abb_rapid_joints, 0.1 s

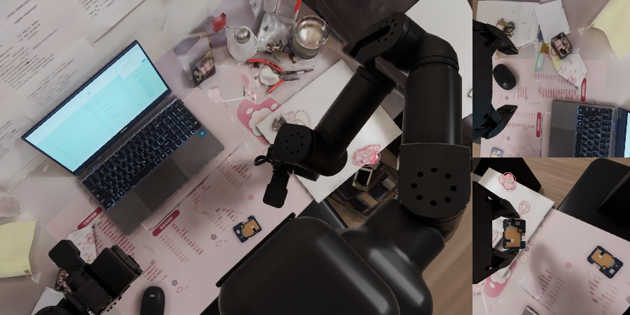R joints -65 -54 127 -135 13 65 51, 202 -249 63, -7 -18 -98, 89 44 -14, 67. L joints -15 65 -45 -110 129 47 68, 290 279 96, 2 0 -100, 3 -100 0, 105. Camera 164 0 1205, 13 -12 -98, -70 -72 0
T_ROB_R: MoveAbsJ [-64.6,-53.8,127.2,-134.7,13.3,64.7,51.2], vmax, fine, tool0;
T_ROB_R: g_MoveTo 67.1;
T_ROB_L: MoveAbsJ [-15.2,64.7,-45.3,-110.0,129.1,47.4,67.5], vmax, fine, tool0;
T_ROB_L: g_MoveTo 104.5;

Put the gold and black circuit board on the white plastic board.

T_ROB_R: MoveAbsJ [-64.9,-54.2,127.2,-134.6,13.3,64.6,51.3], vmax, fine, tool0;
T_ROB_R: g_MoveTo 57.2;
T_ROB_L: g_MoveTo 104.2;
